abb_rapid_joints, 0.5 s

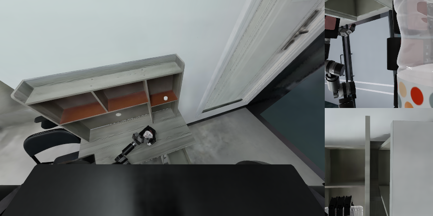R joints 77 -75 -141 -65 -32 29 -121, 142 -297 270, 77 -53 -36, 34 81 -49, 105, tips -33 87 166, 46 200 218, 39 227 195, 42 247 163. L joints 59 101 165 3 149 -63 -101, 403 59 487, 3 -58 81, -33 76 56, 0, tips -19 -101 153, -24 -94 117, -32 -109 91, -30 -130 68. Torso joints 21. Base. Camera 113 0 1265, 61 1 -79, 0 -100 -1
T_ROB_R: MoveAbsJ [77.0,-75.3,-141.2,-65.2,-31.7,28.6,-120.6], vmax, fine, tool0;
T_ROB_R: g_MoveTo 105.3;
T_ROB_R: Set_thumb [-32.5,87.0,165.6];
T_ROB_R: Set_index [46.0,199.6,218.3];
T_ROB_R: Set_middle [38.5,227.1,194.6];
T_ROB_R: Set_ring [42.4,246.6,163.2];
T_ROB_L: MoveAbsJ [58.9,100.9,164.7,3.1,149.1,-62.7,-101.3], vmax, fine, tool0;
T_ROB_L: g_MoveTo 0.0;
T_ROB_L: Set_thumb [-18.7,-100.7,153.2];
T_ROB_L: Set_index [-24.0,-94.1,116.8];
T_ROB_L: Set_middle [-31.8,-109.3,90.8];
T_ROB_L: Set_ring [-30.2,-129.6,67.7];
Set_torso [21.3];
Set_base [0.0,0.0,0.0];

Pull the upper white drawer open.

T_ROB_R: MoveAbsJ [76.5,-75.6,-141.1,-64.0,-33.8,27.7,-118.8], vmax, fine, tool0;
T_ROB_R: g_MoveTo 105.0;
T_ROB_R: Set_thumb [-31.7,87.5,165.2];
T_ROB_R: Set_index [41.9,199.6,218.5];
T_ROB_R: Set_middle [35.0,226.7,194.6];
T_ROB_R: Set_ring [38.2,246.1,163.3];
T_ROB_L: MoveAbsJ [61.9,93.5,155.6,20.2,157.0,-53.9,-98.2], vmax, fine, tool0;
T_ROB_L: Set_thumb [-18.4,-100.7,153.3];
T_ROB_L: Set_index [-24.7,-94.3,117.0];
T_ROB_L: Set_middle [-31.9,-109.7,91.1];
T_ROB_L: Set_ring [-30.3,-129.9,67.9];
Set_base [-0.1,-0.1,0.0];
